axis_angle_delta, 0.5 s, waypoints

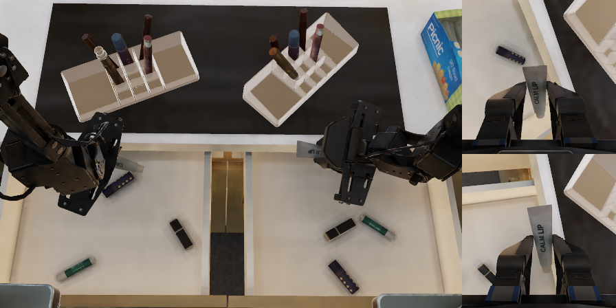R 316 -163 50, 38 49 -78, 92 -18 34, 22. L 300 192 35, 46 11 -88, 84 -37 40, 24. Camera -13 -8 810, 39 -1 -92, 1 -100 2

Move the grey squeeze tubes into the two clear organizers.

right position: 9.9 -1.9 5.0; rotation: 0.89 -0.07 -0.45 33.6; gripper: 1.1
left position: 8.5 -3.8 7.2; rotation: 0.78 -0.38 -0.50 35.5; gripper: 1.5
